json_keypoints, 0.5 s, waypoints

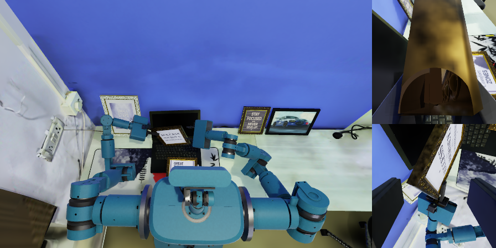R 431 23 367, 43 62 -66, -88 10 -47, 54. L 485 214 269, 1 -89 -45, -100 1 -3, 15. Camera -108 33 1328, 53 1 -85, 2 -100 1
{"right": {"points": [379.8, -51.1, 446.1, 463.4, 19.4, 384.6, 398.8, 27.1, 349.8]}, "left": {"points": [484.1, 321.2, 322.4, 467.4, 214.2, 267.9, 502.3, 213.9, 269.1]}}

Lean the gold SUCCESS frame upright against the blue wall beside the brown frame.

{"right": {"points": [412.3, -1.6, 419.7, 478.5, 70.0, 340.6, 407.5, 76.1, 321.2]}, "left": {"points": [466.4, 310.9, 328.2, 462.8, 209.0, 264.1, 482.1, 207.1, 269.1]}}
